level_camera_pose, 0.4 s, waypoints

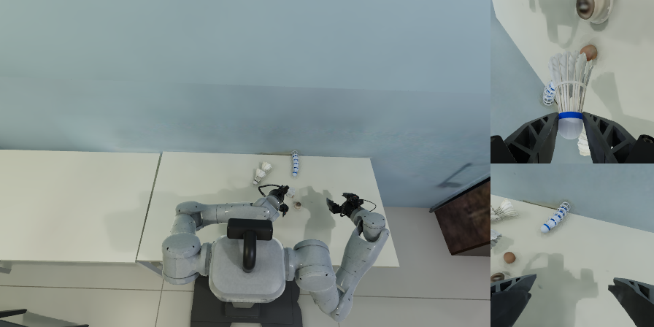R 457 1112 496, -24 58 78, 95 -2 31, 79. L 207 1142 556, 41 60 69, -61 74 -28, 22. Camera 1245, 2 85 52, 100 -2 0
R614778374476558578595498531079 L552785389541560569439574472022

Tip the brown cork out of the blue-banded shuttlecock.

L552784392540562567429568480010
